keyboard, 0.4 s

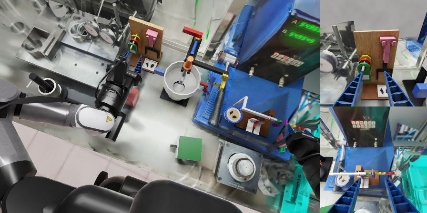R 430 586 91, 23 71 67, 95 0 -32, 49. L -53 705 373, 33 14 93, 94 0 -34, 44. Camera 882, 6 96 26, 100 -6 0

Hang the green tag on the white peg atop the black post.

L> a9 f6 w2 i1
